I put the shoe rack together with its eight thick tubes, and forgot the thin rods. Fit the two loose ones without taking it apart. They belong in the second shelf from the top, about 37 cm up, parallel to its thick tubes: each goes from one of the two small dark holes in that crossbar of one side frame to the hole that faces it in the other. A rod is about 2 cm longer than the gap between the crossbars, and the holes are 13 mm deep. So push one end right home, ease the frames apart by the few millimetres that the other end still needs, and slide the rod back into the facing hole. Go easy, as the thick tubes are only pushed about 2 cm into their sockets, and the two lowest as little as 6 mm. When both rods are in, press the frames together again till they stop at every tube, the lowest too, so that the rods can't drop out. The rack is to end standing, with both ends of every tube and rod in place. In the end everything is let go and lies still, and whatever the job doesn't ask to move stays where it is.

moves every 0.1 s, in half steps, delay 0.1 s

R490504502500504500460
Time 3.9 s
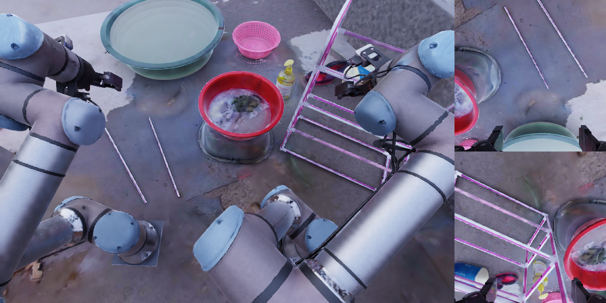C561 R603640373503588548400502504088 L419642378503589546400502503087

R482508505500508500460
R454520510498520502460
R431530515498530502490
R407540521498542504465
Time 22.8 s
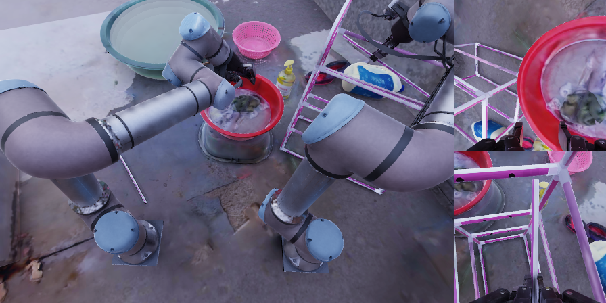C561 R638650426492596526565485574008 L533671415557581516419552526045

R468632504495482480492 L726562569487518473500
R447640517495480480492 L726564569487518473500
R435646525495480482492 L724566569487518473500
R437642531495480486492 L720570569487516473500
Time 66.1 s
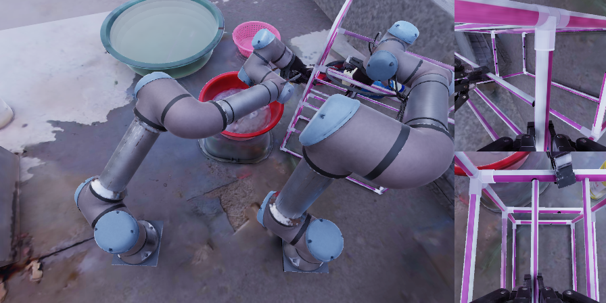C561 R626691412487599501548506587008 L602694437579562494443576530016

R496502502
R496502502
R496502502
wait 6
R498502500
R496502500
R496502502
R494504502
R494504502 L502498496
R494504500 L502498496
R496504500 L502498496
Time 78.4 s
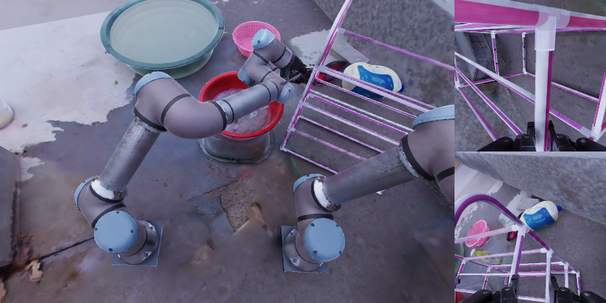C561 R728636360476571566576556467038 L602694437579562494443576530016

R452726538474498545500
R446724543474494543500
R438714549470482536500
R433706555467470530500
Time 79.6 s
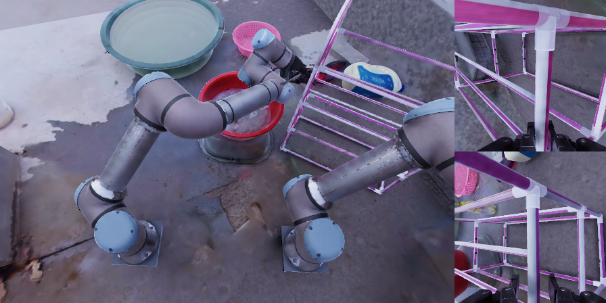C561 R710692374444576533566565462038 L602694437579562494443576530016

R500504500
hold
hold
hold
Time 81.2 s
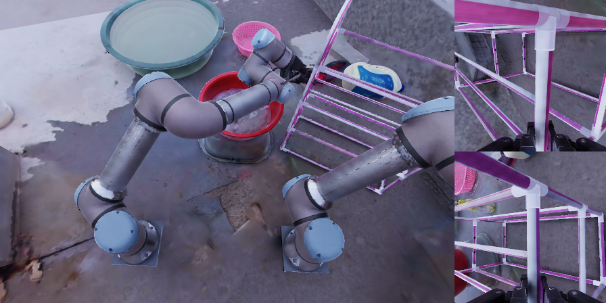C561 R709693375444577532566564462016 L602694437579561494443576530016

R492502504 L504500498
R492502504 L504502498
R492502504 L504500498
R494502504 L504502498
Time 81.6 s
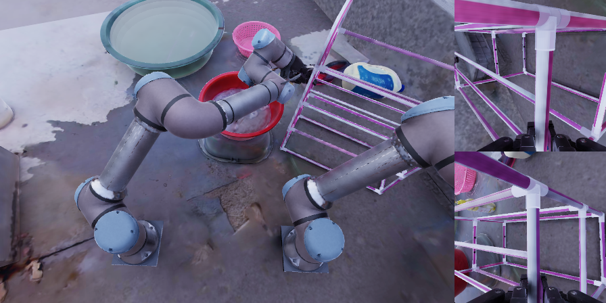C561 R708693376444577532566564462016 L602694437579561494443576530016

R496502502
R496502502 L502502498
R496502502 L502502498
R496502502 L502502498
R496502502 L502502498
R496502502 L504502498
R496502502 L504502498
R496502502 L504502498
R496502502 L502502498
R496502502 L502502496
R496502502 L502502496
R498500502500500500522 L502502498500500500529
R500500500500500500522 L500500500500500500529
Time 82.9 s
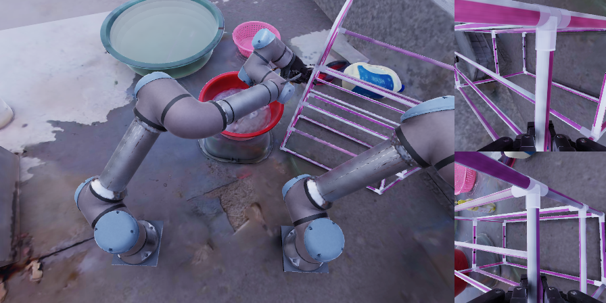C561 R708693376444577532566564461016 L602694437579561494443576530016

R500500500500500500522 L500500500500500500529
R500500500500500500522 L500500500500500500529
R506492496502500502514 L492494500500500500527
R514484491 L486490501500500500510
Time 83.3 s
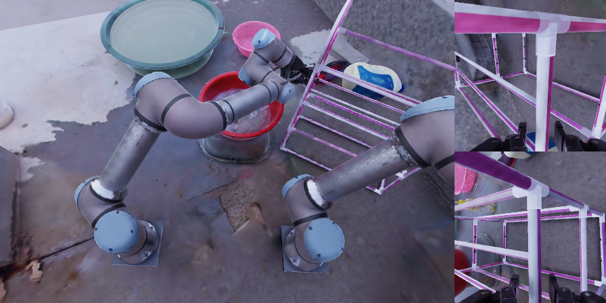C561 R708693376444577532566564461038 L603694437579561494443576530040

R533458480 L464474504
R551436471 L446462505
R564416465 L420442506
R570404458 L400426507
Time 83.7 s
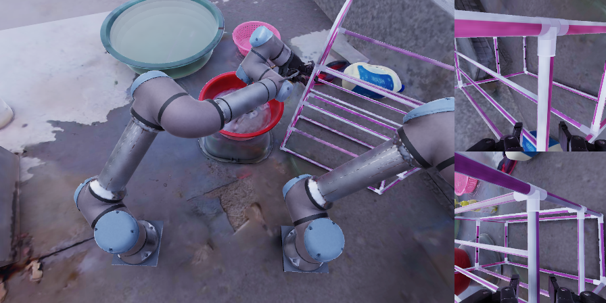C561 R711688374444576532566565462038 L599691438579561494443576530046

R562414463 L396424507
R550430467 L398426507
R533454478 L416440506
R519472485 L434454503
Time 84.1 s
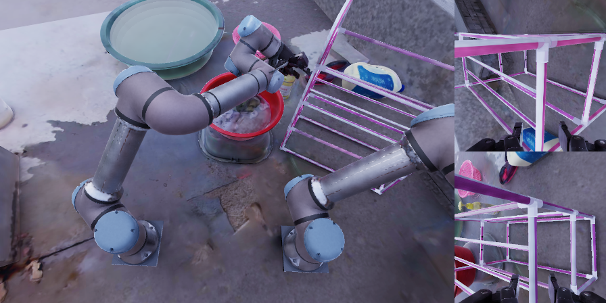C561 R719678370444576532566565462038 L588681439579561494443576530046

R510486492 L458472502
R506492496 L474484501
R502498498 L486494501
R502500498 L492498500
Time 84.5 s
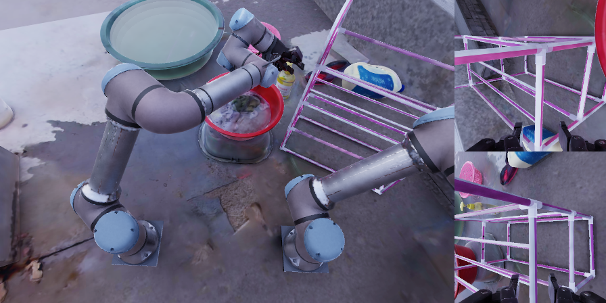C561 R721675369444576532566565462038 L582677439579561494443576530046

L496502500
hold
hold
hold
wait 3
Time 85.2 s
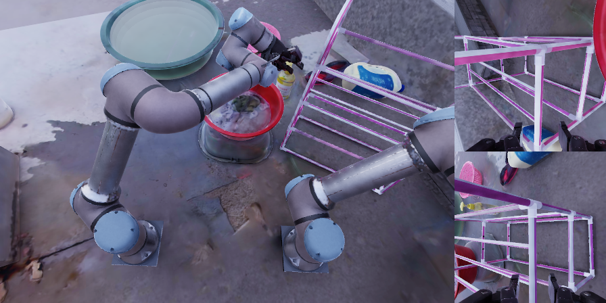C561 R721675369444576532566565462038 L581677439579561494443576530046

hold
hold
hold
hold
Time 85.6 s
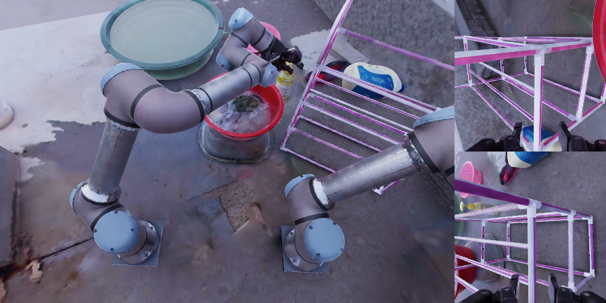C561 R721676369443576532566565462038 L581677439579561494443576530046

hold
hold
hold
hold
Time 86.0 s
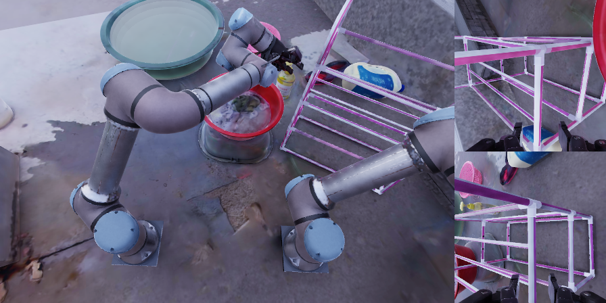C561 R721676369443576532566565462038 L581677439579561494443576530046

hold
hold
hold
hold
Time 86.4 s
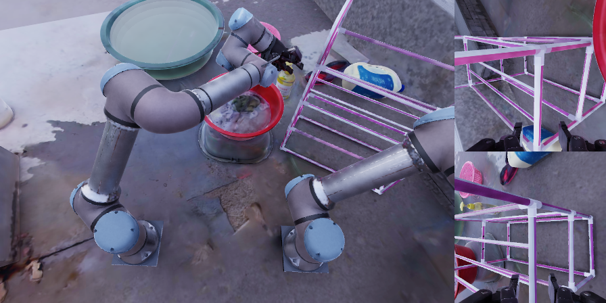C561 R721675369443576532566565462038 L581677439579561494443576530046

hold
hold
hold
hold
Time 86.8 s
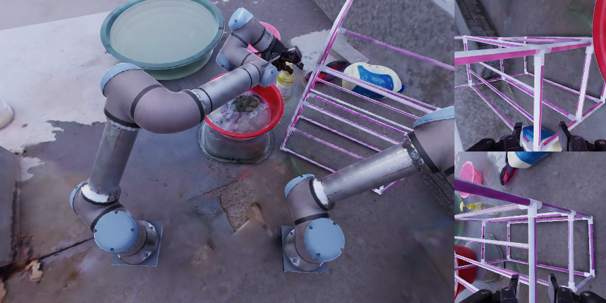C561 R721675369444576532566565462038 L581677439579561494443576530046

done
